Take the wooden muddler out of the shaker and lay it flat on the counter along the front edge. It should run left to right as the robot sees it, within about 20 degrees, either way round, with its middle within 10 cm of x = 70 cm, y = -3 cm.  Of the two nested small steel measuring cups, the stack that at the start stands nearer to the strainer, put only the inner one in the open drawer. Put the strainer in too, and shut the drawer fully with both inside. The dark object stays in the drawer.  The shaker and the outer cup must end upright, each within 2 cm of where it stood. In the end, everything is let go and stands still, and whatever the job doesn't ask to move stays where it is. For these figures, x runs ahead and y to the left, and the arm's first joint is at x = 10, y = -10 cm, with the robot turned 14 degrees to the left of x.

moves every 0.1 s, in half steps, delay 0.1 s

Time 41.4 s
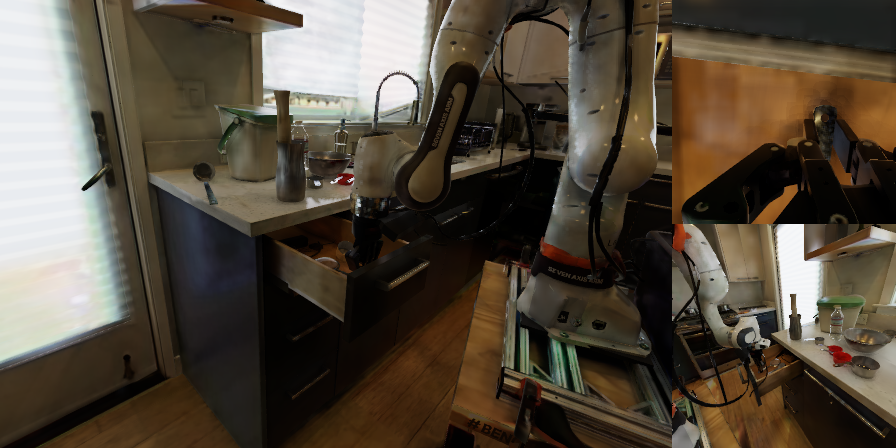C521 R520604425498600502440500420016e584446412

R486510505
R486510505
R489510503
R491508502
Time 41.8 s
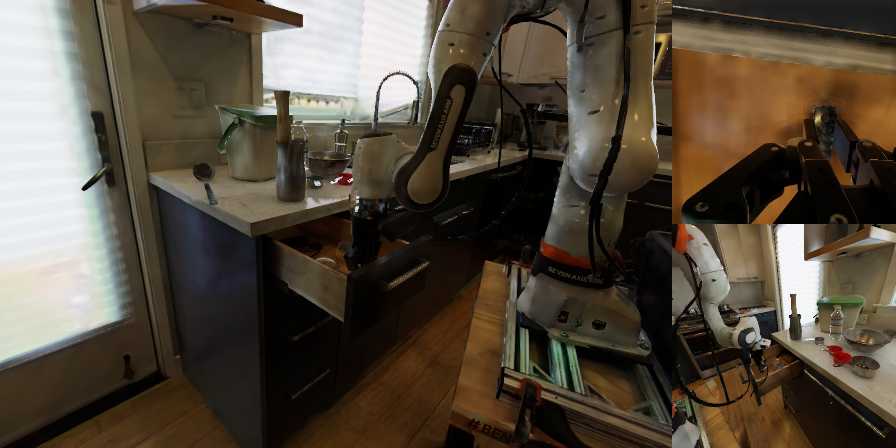C521 R519604426498600503440501420016e583447412

R496506501
hold
hold
hold
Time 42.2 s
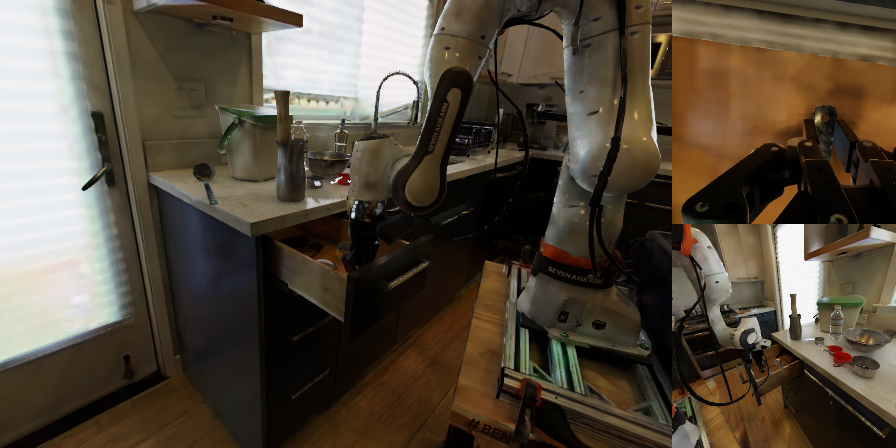C521 R518605426498600503441501420016e581447413

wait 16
R504500499
R504500499
R504500499498500499521
R502500499498500499521
R502500501498500499521
